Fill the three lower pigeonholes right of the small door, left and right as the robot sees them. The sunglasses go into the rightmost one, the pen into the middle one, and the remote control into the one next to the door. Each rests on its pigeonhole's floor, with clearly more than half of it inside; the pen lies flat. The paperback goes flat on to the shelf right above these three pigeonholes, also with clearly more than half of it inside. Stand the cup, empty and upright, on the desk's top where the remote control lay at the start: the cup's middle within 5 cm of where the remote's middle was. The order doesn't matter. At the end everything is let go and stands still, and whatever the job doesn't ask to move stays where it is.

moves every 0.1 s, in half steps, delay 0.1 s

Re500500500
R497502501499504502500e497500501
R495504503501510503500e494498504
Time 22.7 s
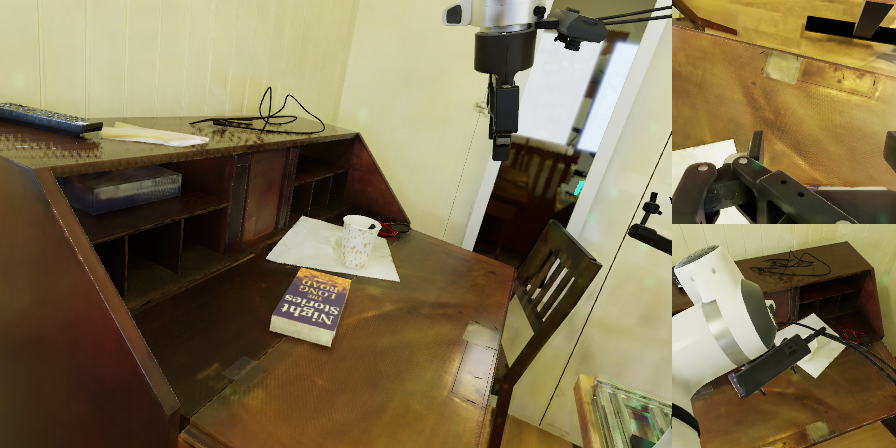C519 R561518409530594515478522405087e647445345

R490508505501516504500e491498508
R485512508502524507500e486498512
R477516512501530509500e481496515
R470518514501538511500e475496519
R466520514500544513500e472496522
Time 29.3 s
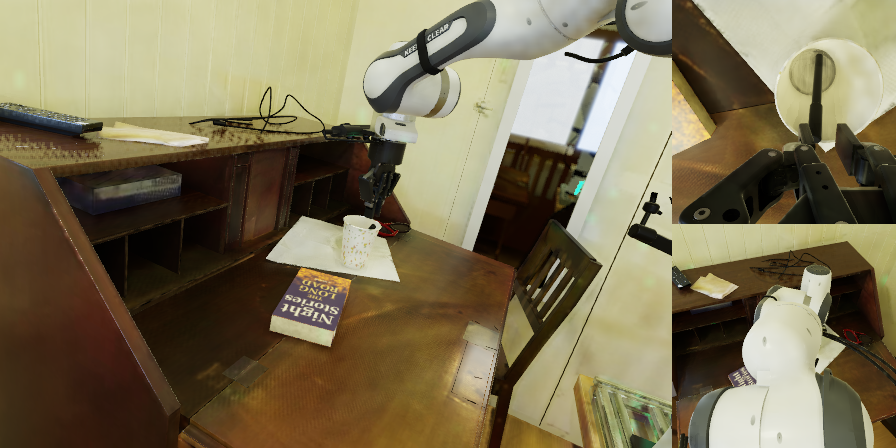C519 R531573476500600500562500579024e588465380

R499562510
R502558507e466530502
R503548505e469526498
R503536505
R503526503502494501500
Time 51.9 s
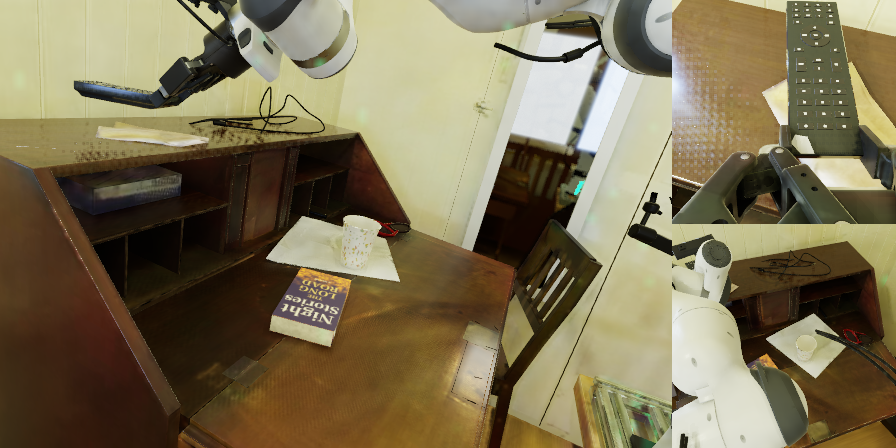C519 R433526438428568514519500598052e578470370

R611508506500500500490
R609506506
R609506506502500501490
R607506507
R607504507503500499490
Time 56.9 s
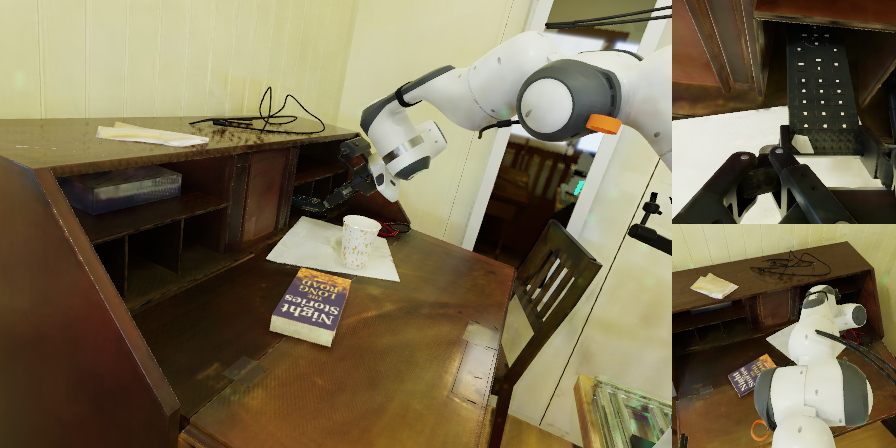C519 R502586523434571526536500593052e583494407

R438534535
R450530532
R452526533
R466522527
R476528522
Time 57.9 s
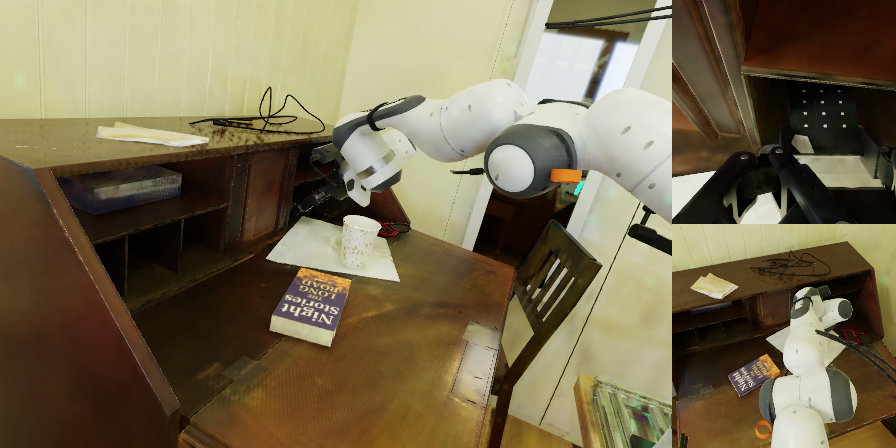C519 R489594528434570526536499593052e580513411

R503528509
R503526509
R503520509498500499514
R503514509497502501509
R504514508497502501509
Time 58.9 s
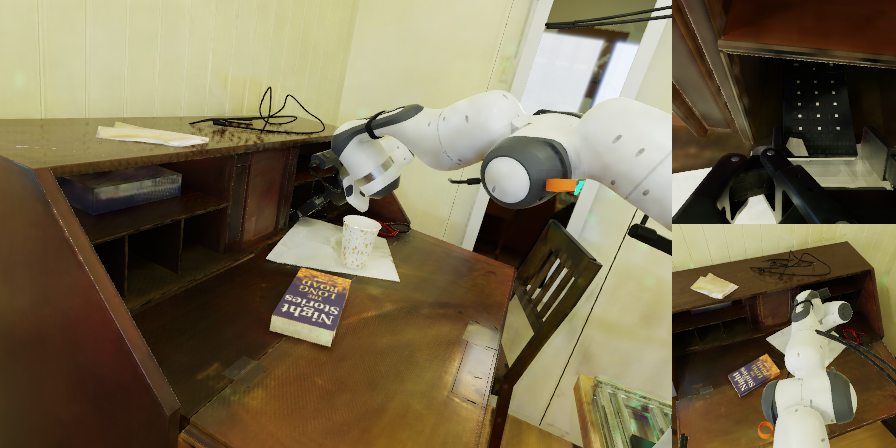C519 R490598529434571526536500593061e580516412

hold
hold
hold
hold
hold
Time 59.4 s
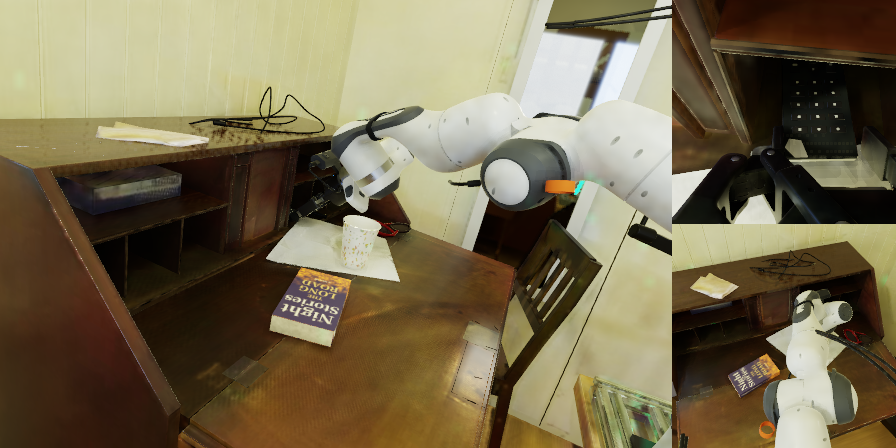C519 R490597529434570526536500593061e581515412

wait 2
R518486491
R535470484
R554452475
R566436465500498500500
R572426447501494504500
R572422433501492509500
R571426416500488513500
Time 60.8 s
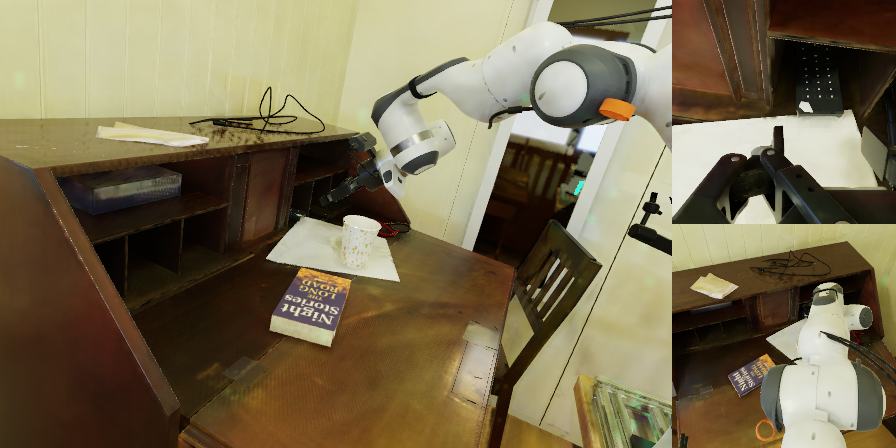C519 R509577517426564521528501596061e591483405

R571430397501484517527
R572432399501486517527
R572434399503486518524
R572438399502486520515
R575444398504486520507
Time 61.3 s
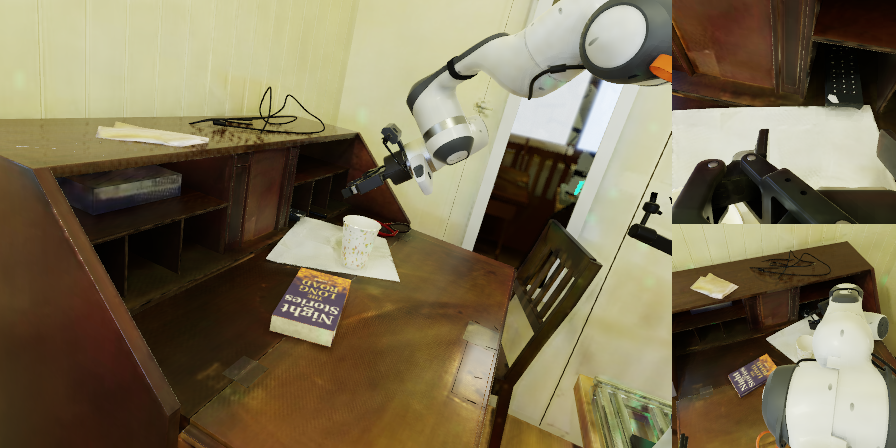C519 R518568506420559515520502598088e599470400

R577448399503488522500
R581464400503488522500
R581476400505486525500
R578502407505486523500
R575524417505488523500
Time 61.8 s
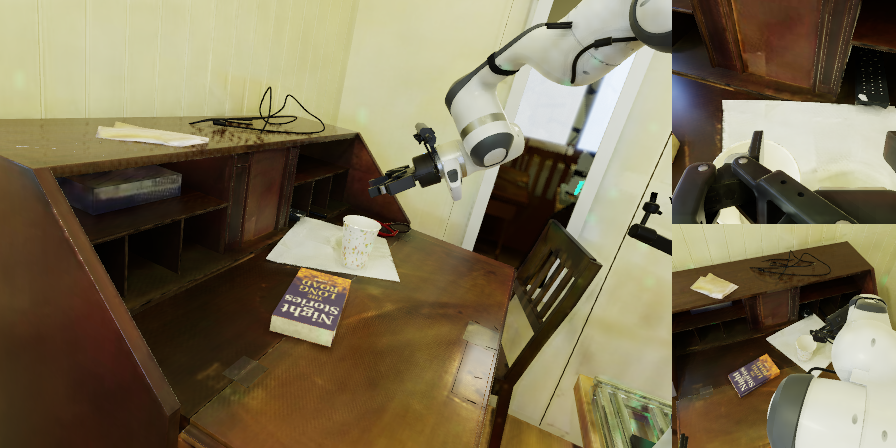C519 R530563492413549507509503600087e608462395

R563550434506492521500
R553566448507494519500
R542578461505496516500
R534580473506496514500
R524564483505498512500
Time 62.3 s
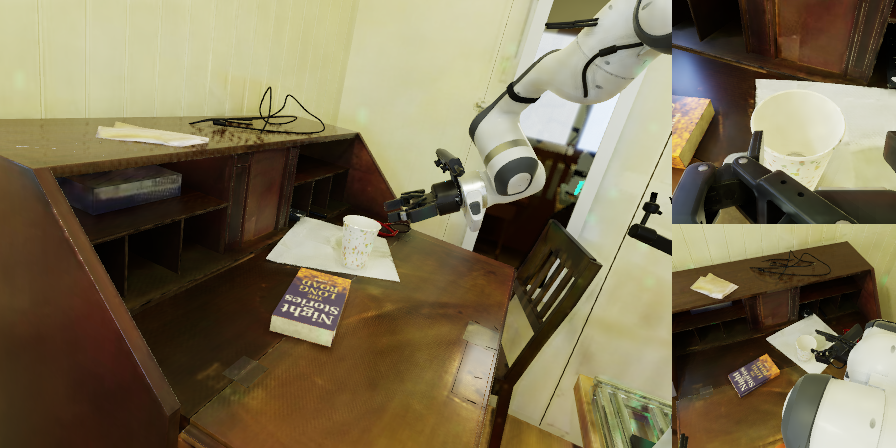C519 R539576482409541500501503600087e611463399

R520554490505500512500
R518542495505502510500
R515536499505502510500
R515530500506502508500
R514526502506502508500
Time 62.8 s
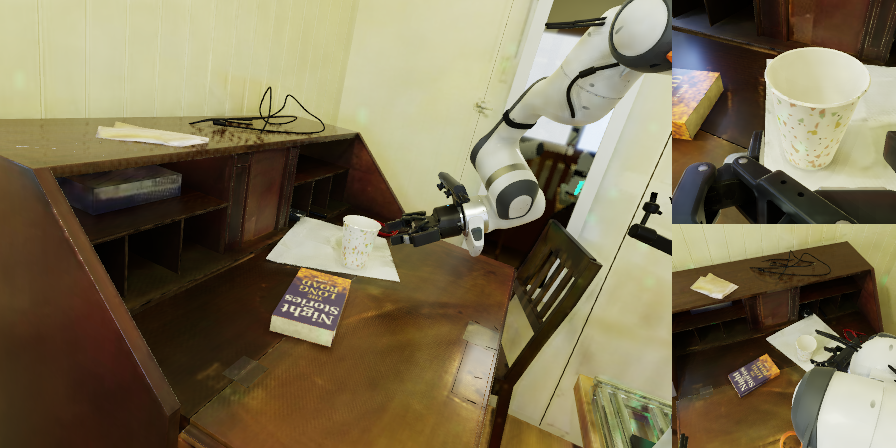C519 R541584480408538498499503600087e610467403

R511516506506504506500
R508514507506504506500
R509512505506504506500
R509514505506504508500
R511516504506504508500
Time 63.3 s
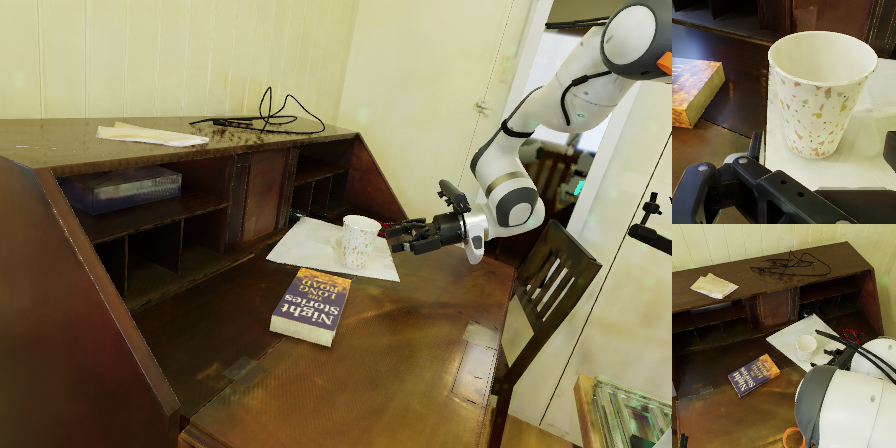C519 R542587480407537498498502600087e609470406

R511516506506504508500
R511512506504504506500
R508506507504504506500
R506502508505504504500
R504498508505504504500
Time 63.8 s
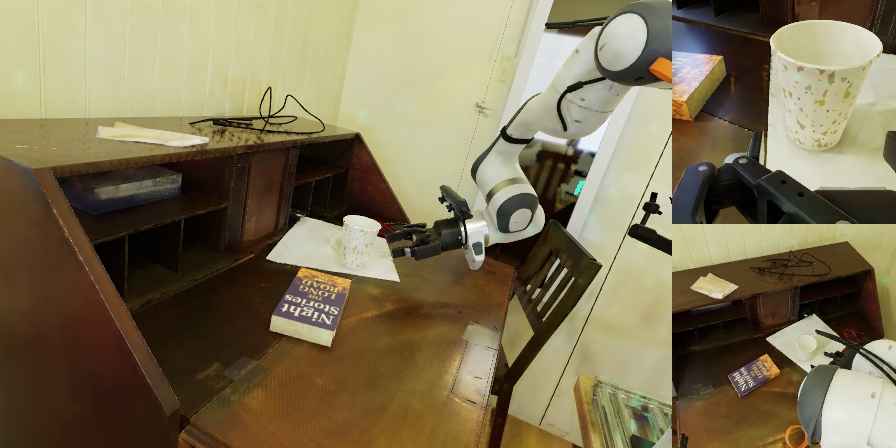C519 R543590479407536497498502600087e609471407

R504498506505504504500
R505500504505504504500
R505500504505504504500
R506502500
R507502498
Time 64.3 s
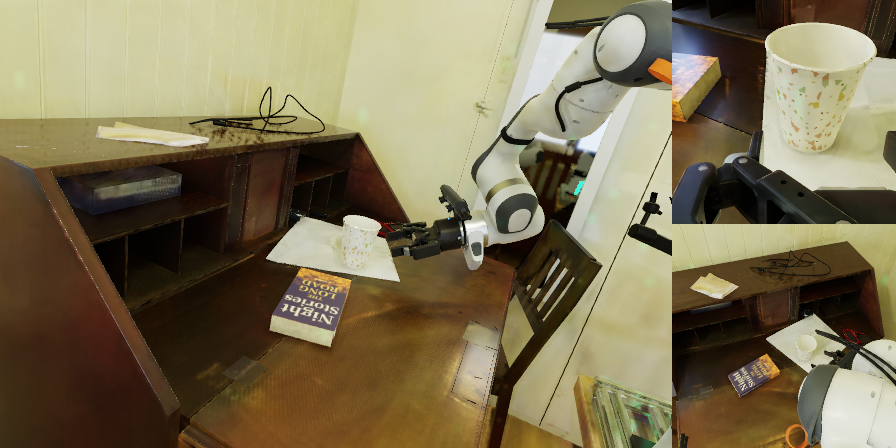C519 R543589481406535499499500600087e609472407

R506500496
R504498495
R501496496
R499496497
R499496497
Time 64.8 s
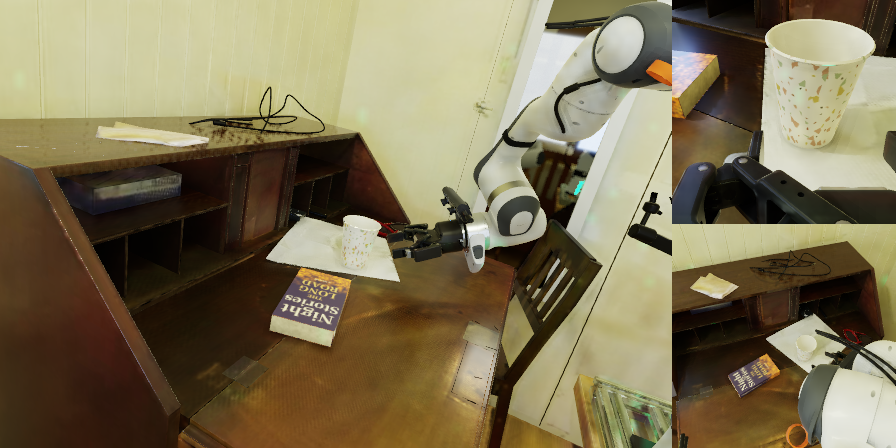C519 R544590480406534500500499600087e609472408

R499496497
R499496497
R499496497
R499496497
R499496497
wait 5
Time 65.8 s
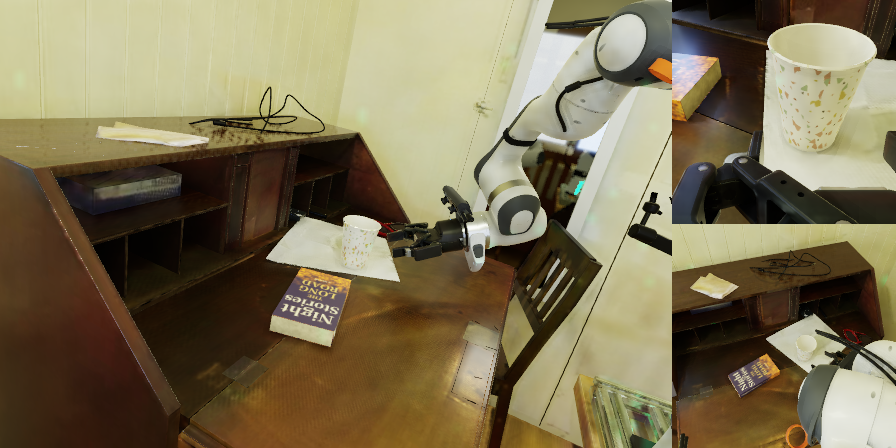C519 R543589480406534500500499600087e608472407

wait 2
R480512502
R461520504
R442528504
R431536505
R425542510
R426542514
R435536519
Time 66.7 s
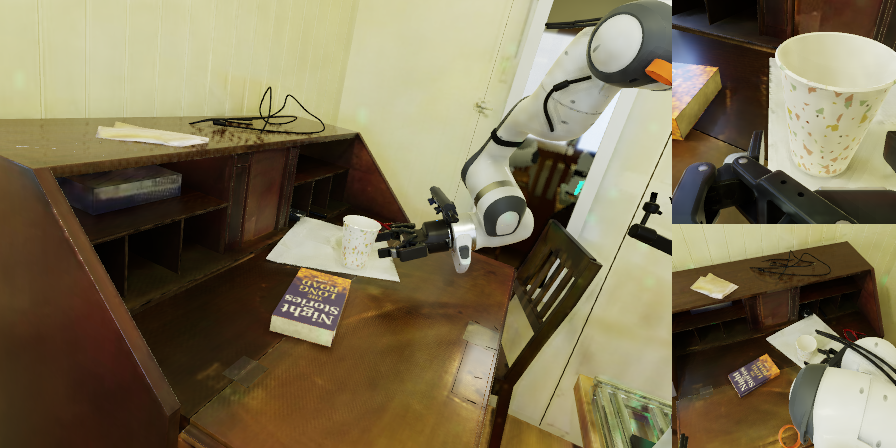C519 R533591478406533500499499600087e605473407

R445532520
R455526521
R462522519
R473520519
R481520519
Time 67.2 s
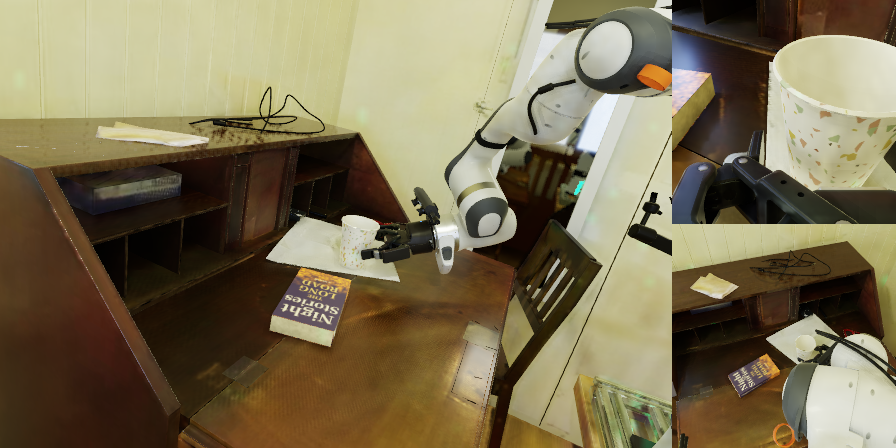C519 R525593478406534499499498600087e602475407

R488520519496502499460
R490518518496502499460
R490518518496502499460
R491518516496502499460
R491516514496502499460
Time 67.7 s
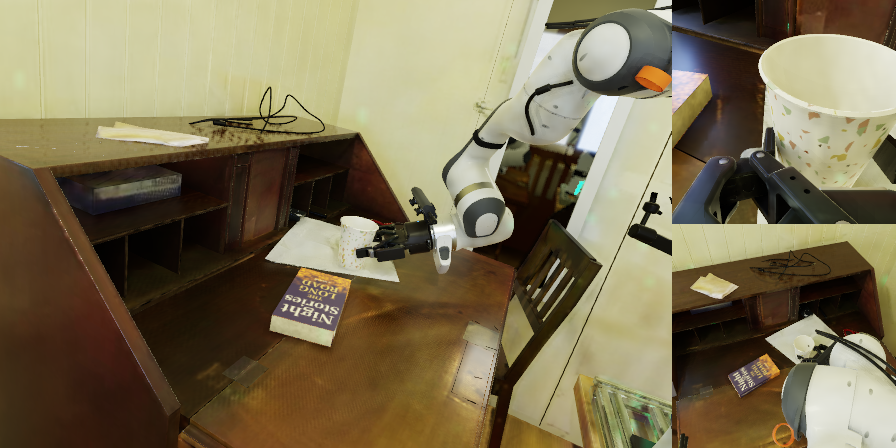C519 R525593479406534499499499600071e601476407

R494516511499502497460
R498516508499502497460
R501516503
R504516501
R504516499
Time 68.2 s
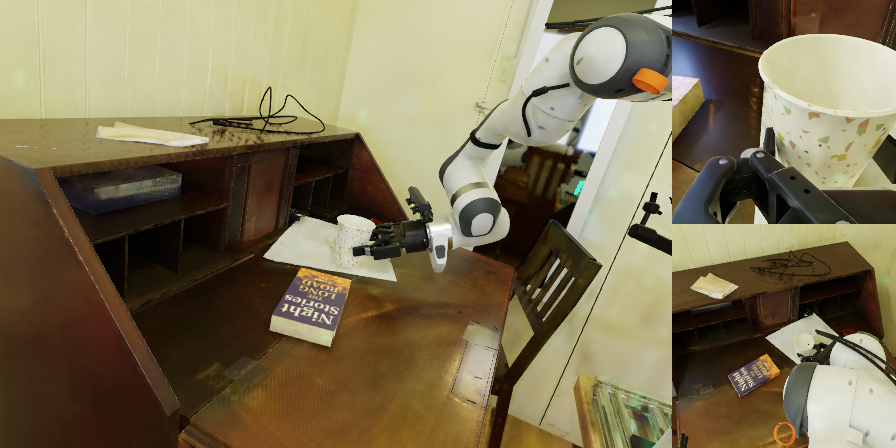C519 R523593481406533500500500600071e601477408

R504516499
R504498499
R504482499
R504456495
R501430490
R499406483
R498386472
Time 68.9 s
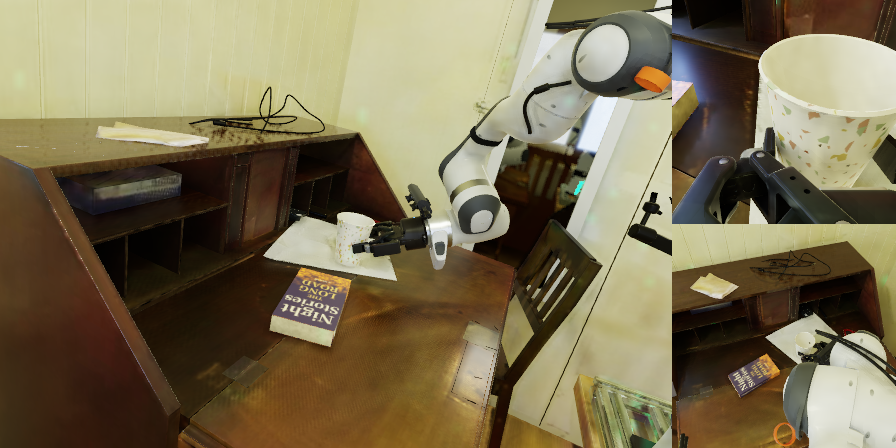C519 R522588483406534502502500600071e602474406

R501394465
R507408460
R511434459
R513456460
R514470463498494499490
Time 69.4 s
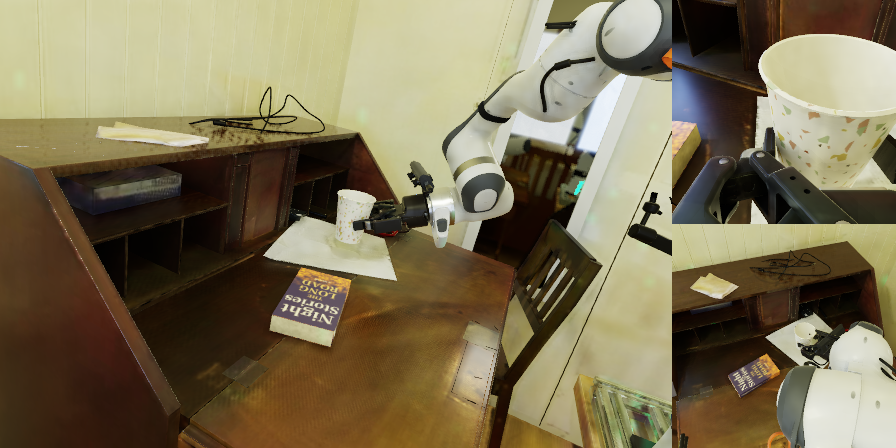C519 R521578482406534502502500600071e604469402

R514476464499494497490
R512476468501494498490
R509474473
R506474481
R504482489
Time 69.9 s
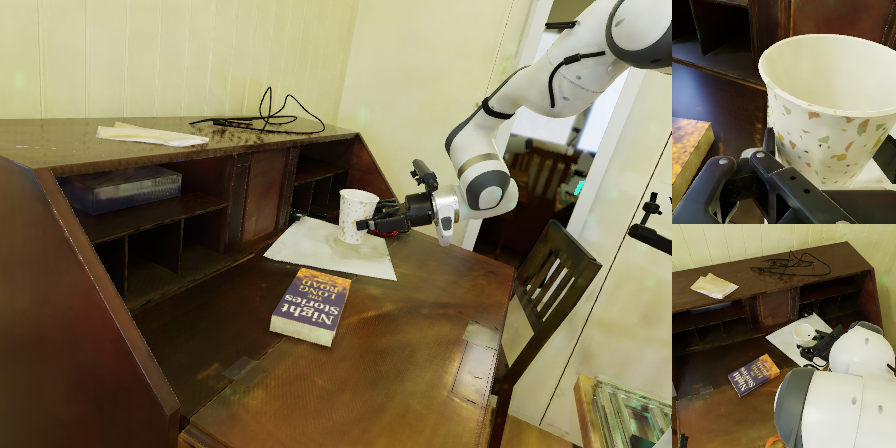C519 R522576479406535501500499600071e605467400

R504492495
hold
R499506502
R497506503
R497504503
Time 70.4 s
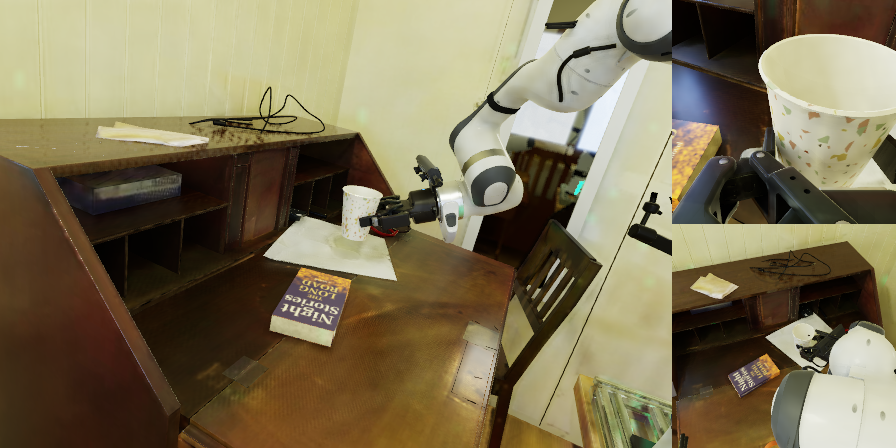C519 R523574478406535500500500600071e606465398

R496504505
R496504505
R496506505
R496506505
R498504508
R498502508
R498500508
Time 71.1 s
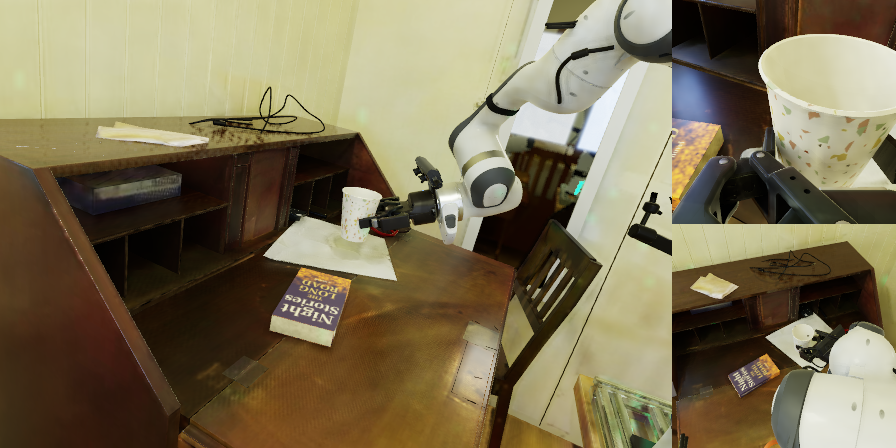C519 R523575478406535500500500600071e605465398

R499498504
hold
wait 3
R486482491
R472462483
R449434469499502502490
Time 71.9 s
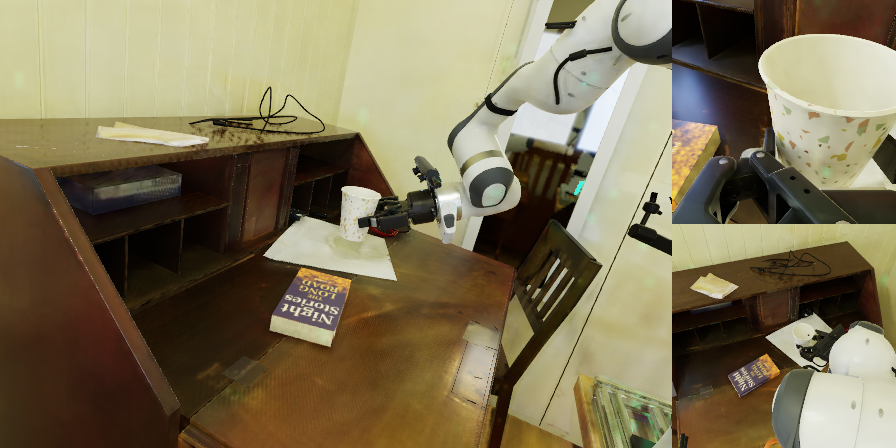C519 R522574478406535500499499600071e605465397

R430410456498504499490
R420392449498508499490
R419386445499512497490
R422384441497512497490
R429388439497512497490
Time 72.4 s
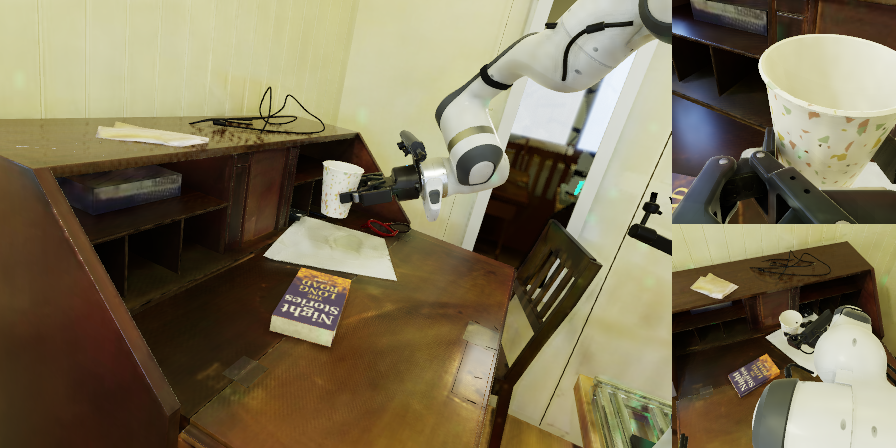C519 R506557471406533499498498600071e605459389

R434392439497512497490
R437396442497514497490
R442406446497514497490
R445416449497512497490
R447424456497512497490
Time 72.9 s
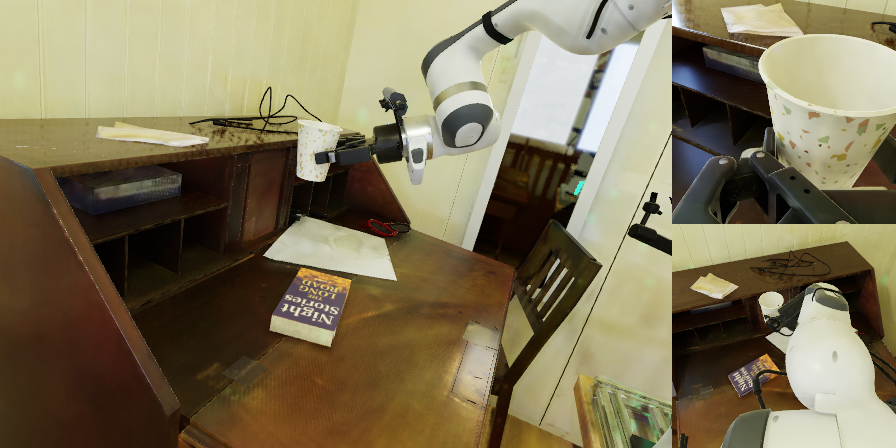C519 R491538461406533501501498600071e608454379

R447432462497512497490
R446436464497512497490
R443440463497512497490
R441442462498512499490
R439444461498512499490
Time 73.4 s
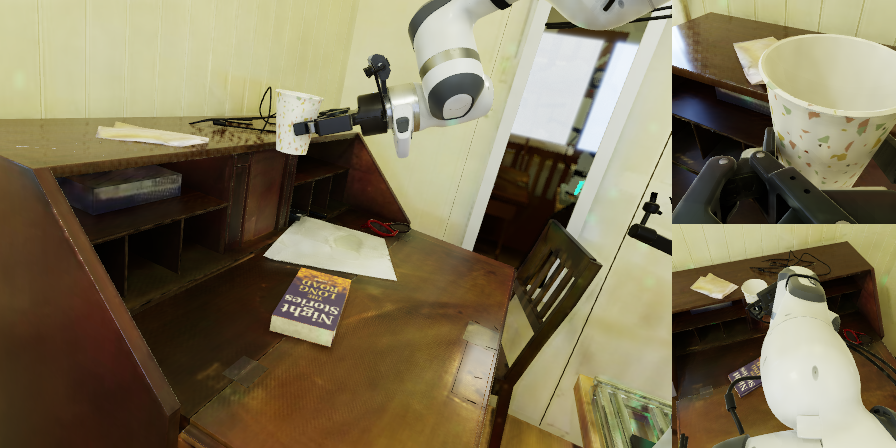C519 R480526454406534504503499600071e608452373

R436448463498512499490
R434450462496512499490
R431456461496514499490
R428460462496514499490
R424470463499514497490
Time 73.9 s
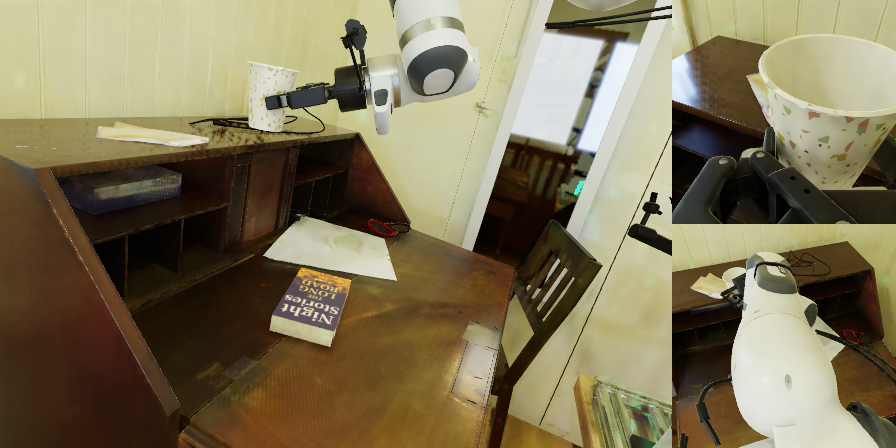C519 R466516444406534506506499600071e605452371

R419478464499514497490
R417486465496514499490
R414492466496514499490
R412498466496514499490
R412502467496514499490
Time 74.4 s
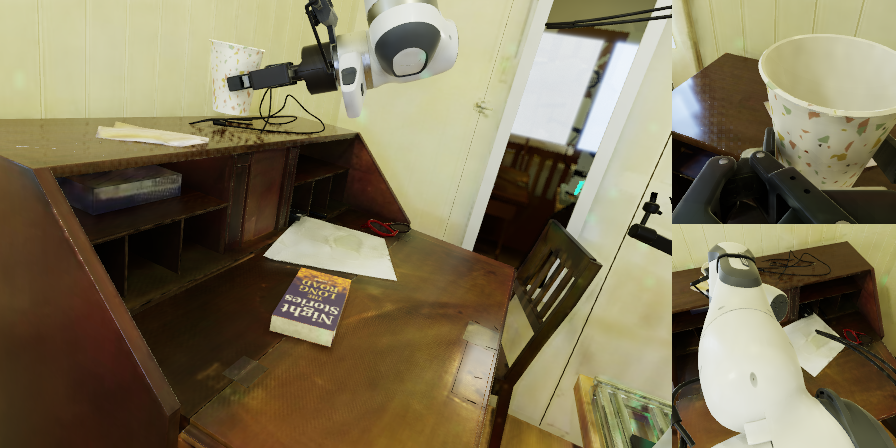C519 R453513436406534509509498600071e599455370

R412508466498516499490
R412512466497516501490
R412514466497516501490
R412516467500514500490
R412516467501514498490
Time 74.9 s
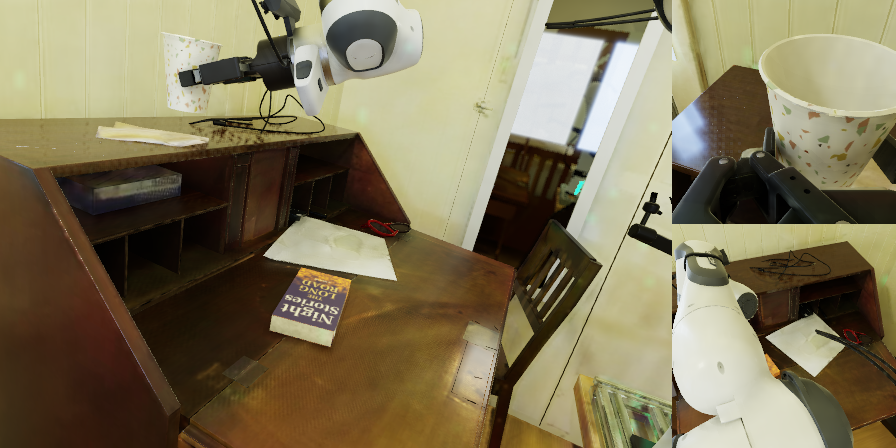C519 R438515427407534512513500599071e588461369

R410514467500514500490
R409516469500514500490
R408516473500514500490
R405520482500514500490
R403524488498514499490
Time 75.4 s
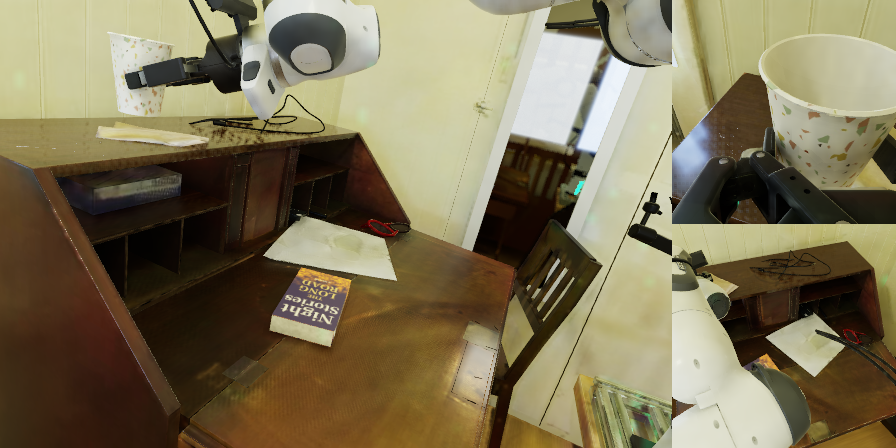C519 R423518419407535515516499599071e576472368

R403528500497514501490
R403530509499514502490
R407530522501514504490
R412524526500512506490
R427514518500508506490
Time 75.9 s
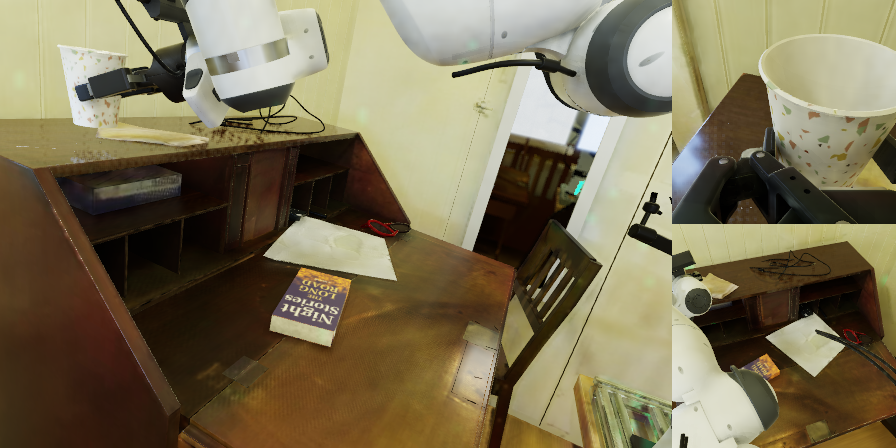C519 R407526420409538519520499598071e564487366

R436508515499504508490
R443500513499502508490
R450494513499502508490
R456492511499502508490
R465496505500502506490
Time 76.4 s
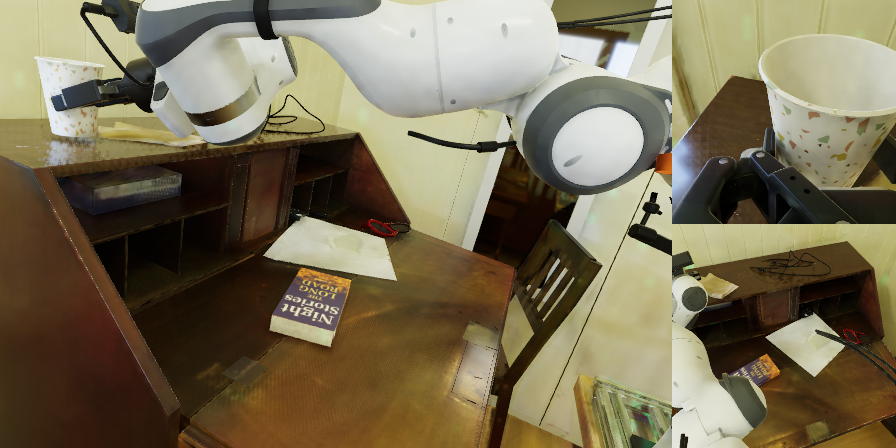C519 R399531423409537520521499598071e558503366

R470498501500502506490
R475498500500502506490
R481502500500502506490
R485508501
R489510503
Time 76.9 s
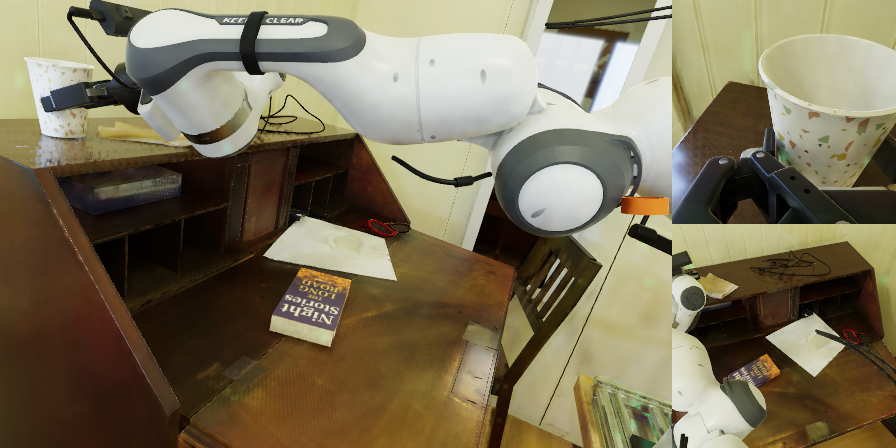C519 R396531423409536520521498598071e556511367

R492510504497502503516
R494510504497502503516
R496510505497502501516
R498504506497502501511
R498492508
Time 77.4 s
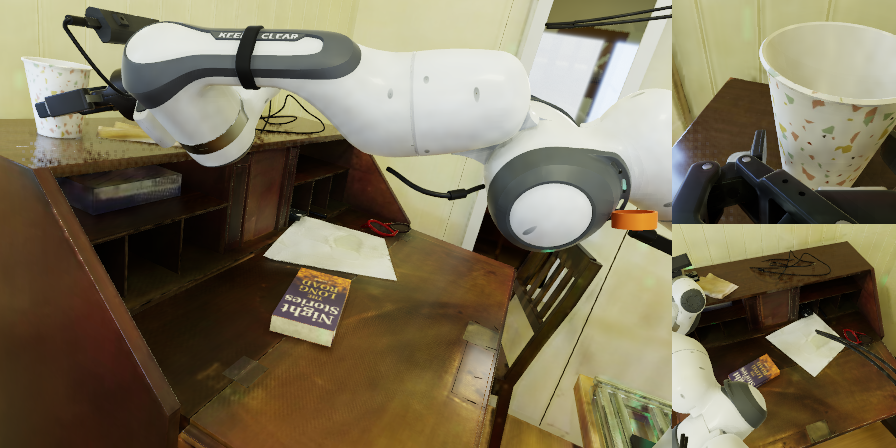C519 R395535423409536520521498598087e555515367

R498486508
R500486506
R501492504
hold
hold
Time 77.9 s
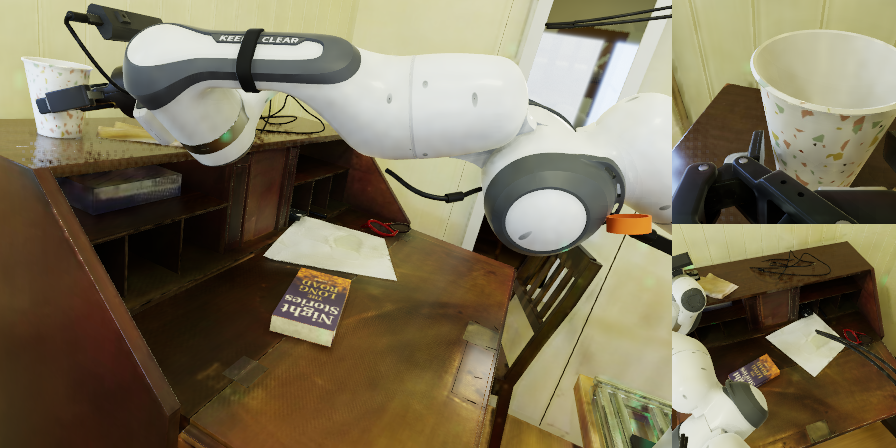C519 R395532424409534521522499598087e555515368

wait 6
R517508493
R535514490
R554518488
R568516484
R566510477
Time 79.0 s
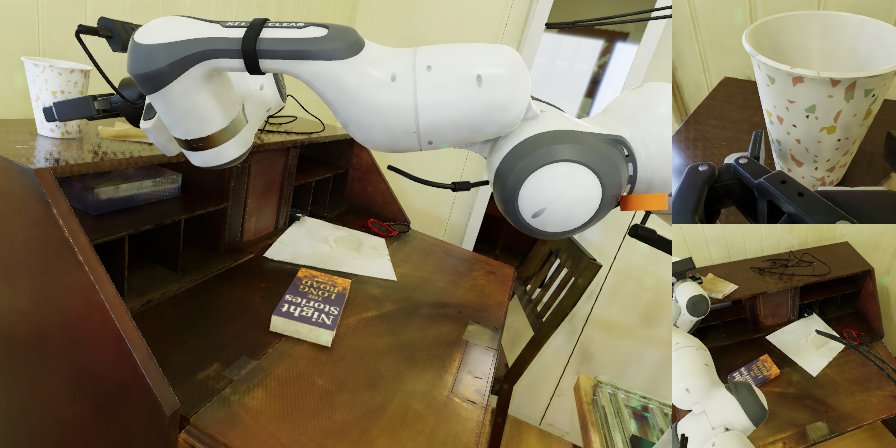C519 R398536425408532521523501597087e556511368

R560506471502498492500
R547504471502498492500
R535508476503498490500
R528510479505500491460
R523514482505500491460
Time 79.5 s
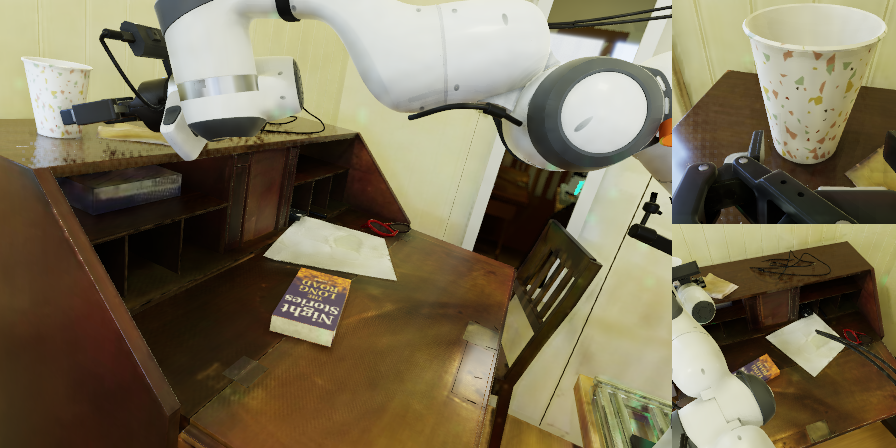C519 R403535423407532520522502598084e559500370

R520512483504502493460
R519510485502502492465
R518506489502502494474
R515508492502500494483
R511512493501500496492
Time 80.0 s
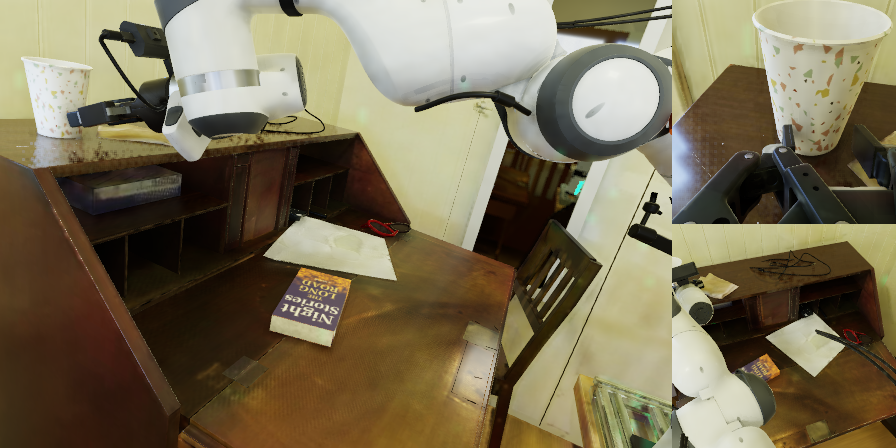C519 R405535421408534521522500598039e560498370

R505512497
R501510503
R499506504
R497502503
R495498503
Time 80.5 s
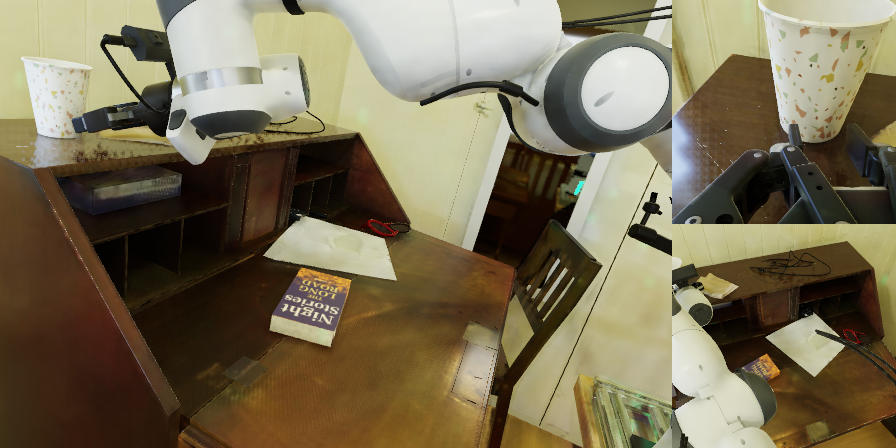C519 R406537421409535521522499598039e561496370

R496498501
R496498501
R484498503
R475498507
R463498509
R453504504
R448508500
R445508495
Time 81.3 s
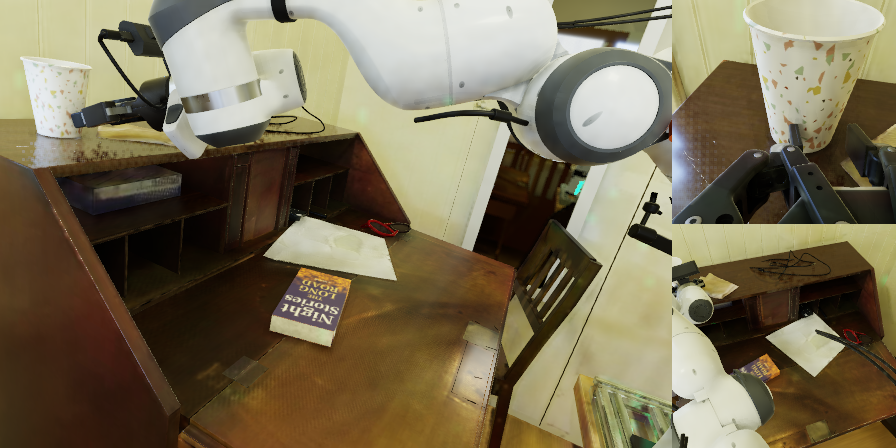C519 R403536424409535522523500597039e559501368

R446506493
R446502491
R458502488
R465502485
R495494477
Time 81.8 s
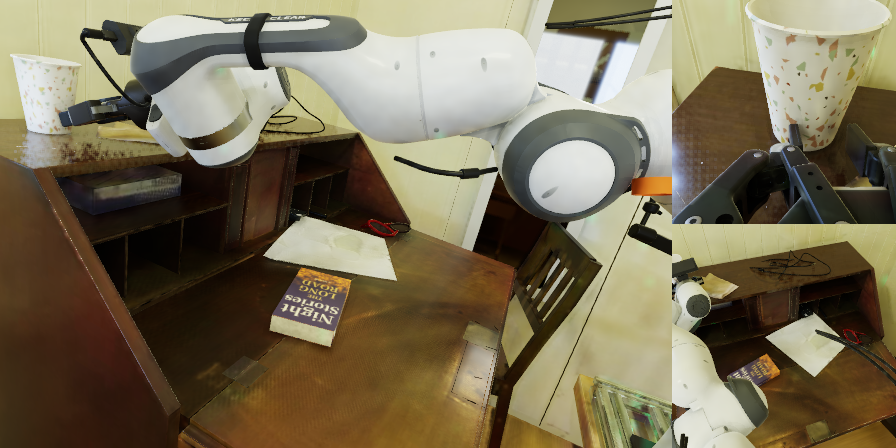C519 R398537426409535523524500597039e557508367

R520484471
R545466472
R564450477
R573436482500496494500
R579432483501496492500
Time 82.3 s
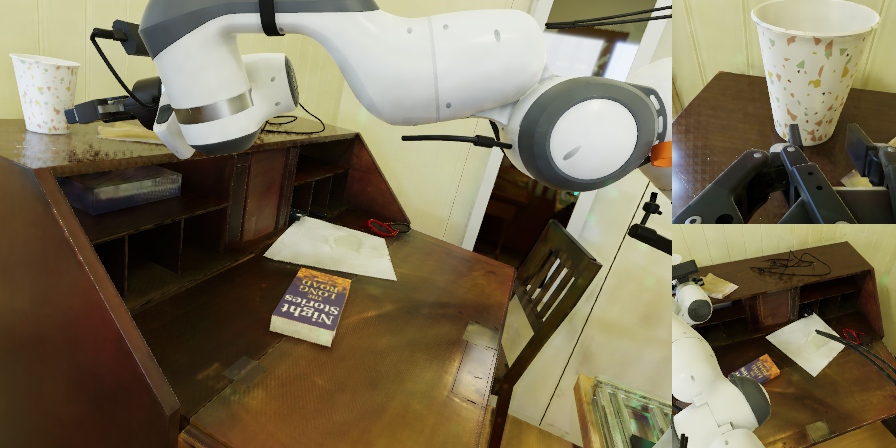C519 R404532425408532523524500597039e560500369

R584436487501496490500
R588446488501496490500
R588452493501498490484
R590452495501498492484
R589452497501500492486
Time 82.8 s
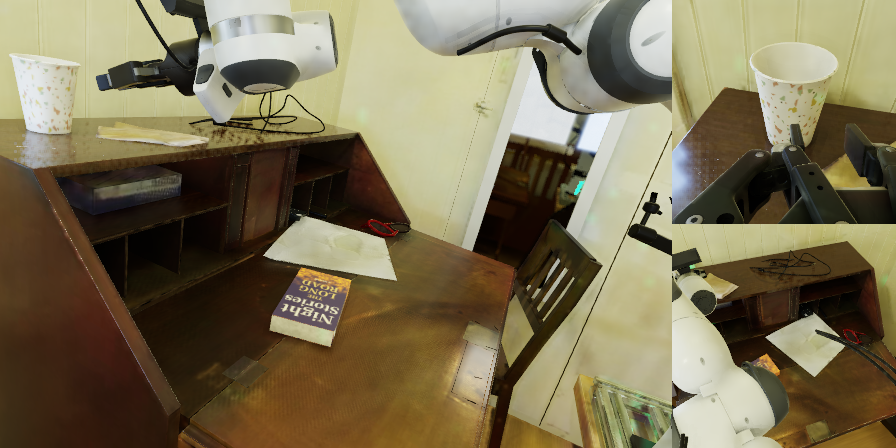C519 R416518425408533522523499597028e570480371

R589450499501500492495
R589450499501500492500
R589450499500500494500
R588450501498500493500
R587448503497498495500
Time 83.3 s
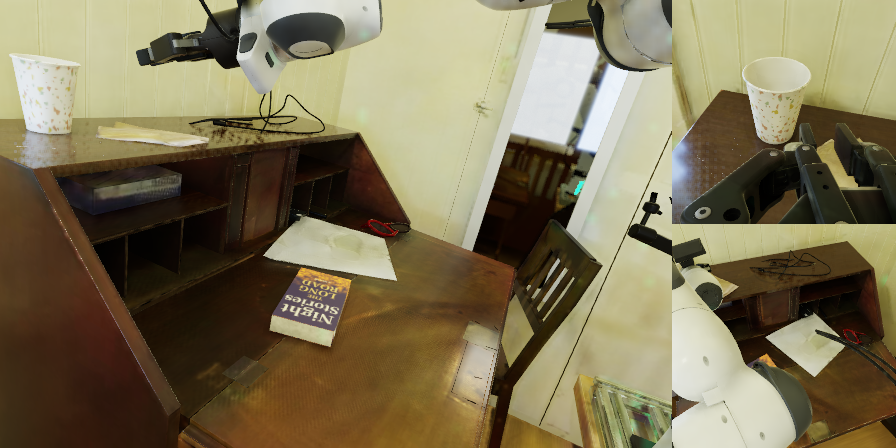C519 R429507426409534524524496597023e581467369

R587448503496498494500
R585450502496498494500
R585450504496498494500
R585452502494498494500
R584452502494498494500
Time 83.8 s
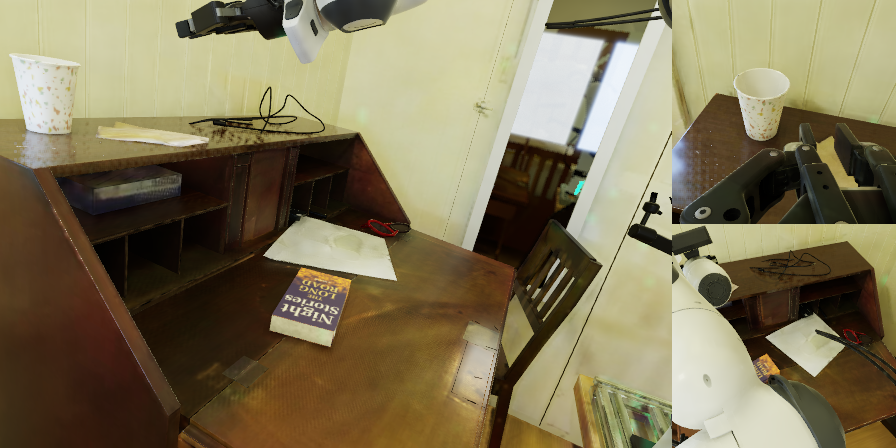C519 R442495428410535526525494597023e594457366

R584454502494498494500
R571464500494498494500
R560474496493498496500
R540490494493498496500
R523502495493498496500
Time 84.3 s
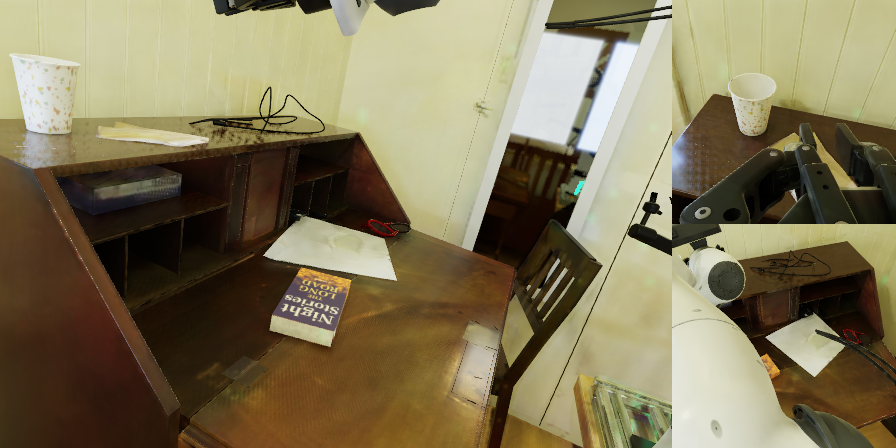C519 R453485428410536526525493597023e604451362

R510508495493498496500
R505510497493498496500
R503508499492498498500
R502506501494498498500
hold
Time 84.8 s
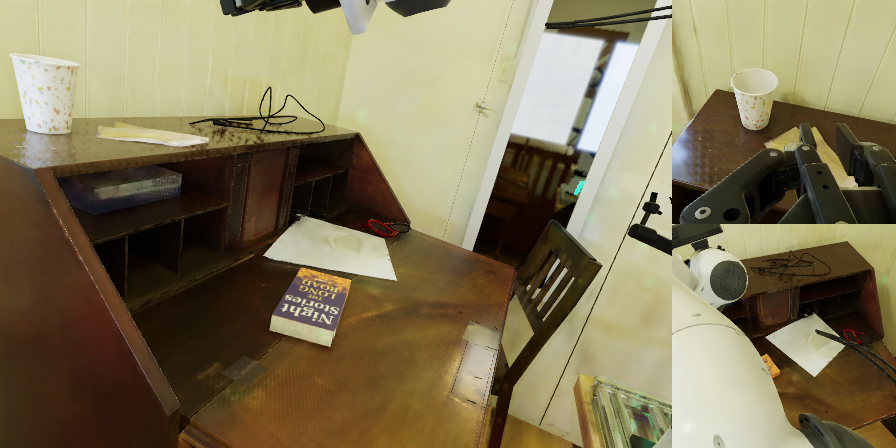C519 R454487428411538525524495597023e606450362

hold
hold
hold
hold
hold
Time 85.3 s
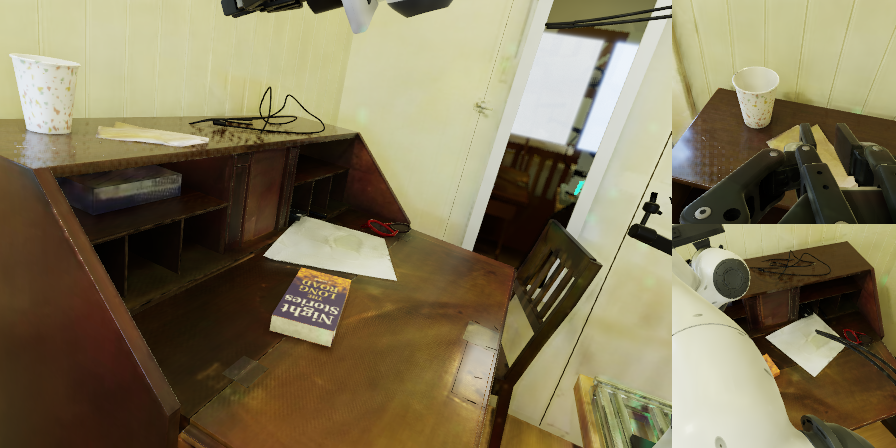C519 R454486428411538524524496597023e606450362

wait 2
R502508513501500498500e497502503
R510534547502502494500e489506513
R524572596504502487500e478514531
R543618655506502481500e464522552
R566660712508502475500e455534576
R550628672506502481500e458532564
